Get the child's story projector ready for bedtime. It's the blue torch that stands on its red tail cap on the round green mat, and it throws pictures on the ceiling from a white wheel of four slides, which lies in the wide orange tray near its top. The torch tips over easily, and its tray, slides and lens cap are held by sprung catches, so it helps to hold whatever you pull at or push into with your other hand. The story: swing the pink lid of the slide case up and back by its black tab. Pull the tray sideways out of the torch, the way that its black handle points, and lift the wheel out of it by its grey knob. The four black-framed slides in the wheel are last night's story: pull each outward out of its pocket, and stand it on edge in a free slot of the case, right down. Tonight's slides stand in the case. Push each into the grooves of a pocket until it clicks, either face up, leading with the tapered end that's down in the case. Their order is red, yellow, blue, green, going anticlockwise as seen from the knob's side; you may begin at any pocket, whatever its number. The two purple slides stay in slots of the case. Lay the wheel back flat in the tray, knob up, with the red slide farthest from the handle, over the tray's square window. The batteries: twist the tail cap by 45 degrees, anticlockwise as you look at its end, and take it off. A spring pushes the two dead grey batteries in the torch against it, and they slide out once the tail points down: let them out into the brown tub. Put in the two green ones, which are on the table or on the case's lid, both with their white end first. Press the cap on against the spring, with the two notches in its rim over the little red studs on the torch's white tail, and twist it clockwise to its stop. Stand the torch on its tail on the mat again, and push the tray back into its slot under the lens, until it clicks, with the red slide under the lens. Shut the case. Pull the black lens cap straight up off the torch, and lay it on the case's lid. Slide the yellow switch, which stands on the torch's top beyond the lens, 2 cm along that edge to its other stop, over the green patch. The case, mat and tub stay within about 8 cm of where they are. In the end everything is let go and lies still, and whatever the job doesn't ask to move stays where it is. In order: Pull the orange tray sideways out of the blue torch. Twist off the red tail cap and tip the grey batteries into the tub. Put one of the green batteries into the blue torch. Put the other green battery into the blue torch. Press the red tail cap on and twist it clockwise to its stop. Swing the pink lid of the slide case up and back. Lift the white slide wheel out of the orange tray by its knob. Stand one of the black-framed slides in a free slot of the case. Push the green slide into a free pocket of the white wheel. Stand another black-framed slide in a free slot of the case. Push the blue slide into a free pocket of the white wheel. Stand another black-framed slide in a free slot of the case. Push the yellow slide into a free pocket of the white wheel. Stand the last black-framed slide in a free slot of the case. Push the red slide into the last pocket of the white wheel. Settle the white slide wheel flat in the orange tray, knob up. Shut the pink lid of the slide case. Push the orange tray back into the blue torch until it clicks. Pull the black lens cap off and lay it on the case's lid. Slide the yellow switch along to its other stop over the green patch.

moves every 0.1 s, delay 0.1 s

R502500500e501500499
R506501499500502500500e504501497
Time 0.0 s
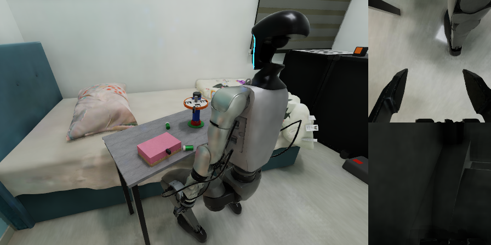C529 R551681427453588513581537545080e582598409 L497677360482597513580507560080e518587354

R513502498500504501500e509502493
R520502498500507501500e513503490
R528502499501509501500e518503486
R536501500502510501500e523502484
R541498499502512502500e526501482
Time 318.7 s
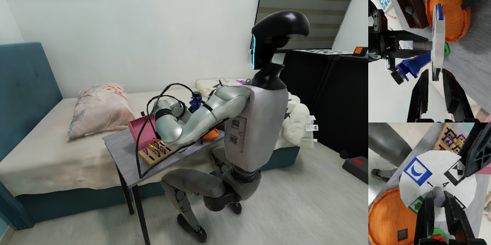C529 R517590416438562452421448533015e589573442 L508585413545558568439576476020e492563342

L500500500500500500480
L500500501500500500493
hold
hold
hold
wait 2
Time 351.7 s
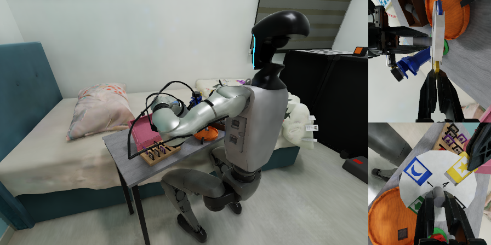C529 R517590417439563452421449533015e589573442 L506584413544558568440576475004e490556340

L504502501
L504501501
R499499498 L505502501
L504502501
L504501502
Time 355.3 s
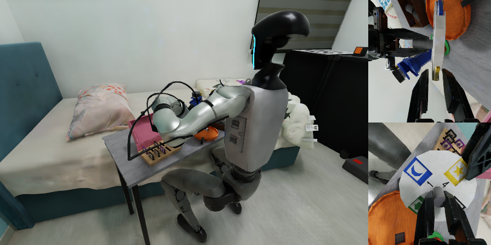C529 R517589415438560450422446532015e589573442 L506583412544558568438575476020e490555340

R502505506501502497490 L493493496
R502505505500502497490 L493493496
R502505506500502497490 L493493496
R502505505500502497490 L493494496
R502505505501502498490 L494494496
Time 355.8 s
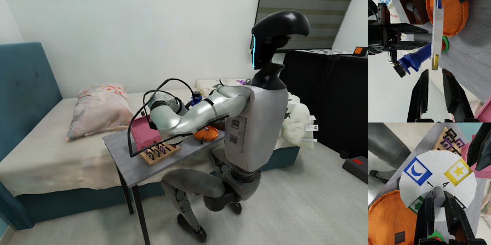C529 R517589415438561450422446532015e589573442 L504580411545558568438575477020e490553340

R502504504501502498490 L495495497
R502504504501502498490 L495495497
R503505505501502497490 L495496497
R502505506500502497490 L495495497
R502505506500502497490 L496496498
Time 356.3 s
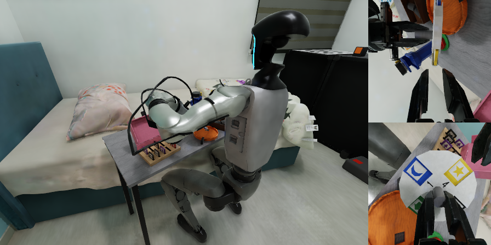C529 R517589415438560450422446532015e589573442 L503579410545558568438575477020e490552339

R502505506502501498490 L496496498
R502504504503499499490 L496496499499499500500
R502505505504499499490 L496496499
R502506506504499498490 L497496499498499500500
R502506506504499498490 L497497499
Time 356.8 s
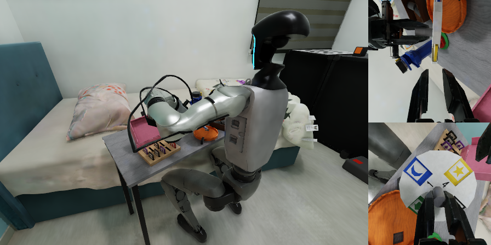C529 R517589415438560450422444529015e588573442 L502578409545558568438575476020e490550339

R502505506504498499490 L497497499498499500500
R502505505504498499490 L497497499
R502505505504498499490 L497497499498499501500
R502505505505499499490 L497497500
R501505505505499499490 L497497500
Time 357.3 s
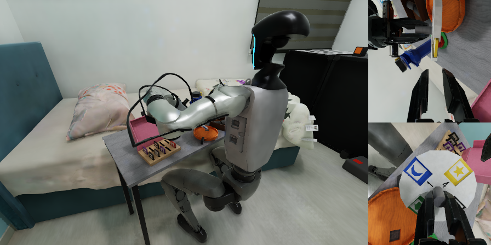C529 R517589415440561449422442522015e588572443 L501577409544560567437574474020e489548339

R501505505503500498490 L498497500
R502505505507494500490 L498498499
R502506506512489502490 L498499500
R502506505516485504490 L498499500
R502506505516485504490 L498499500
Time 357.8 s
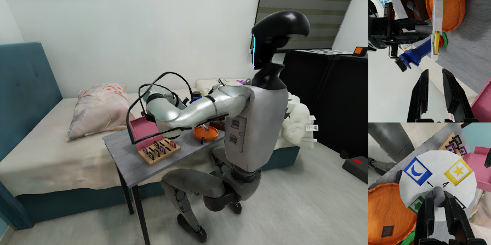C529 R517589415443564449423436505015e586571443 L501576409544560567437574474020e489548339

R502506505516485503490
R502506506516485503490
R502506506516485504490 L498500500
R502507507516485504490
R502506506516485504490
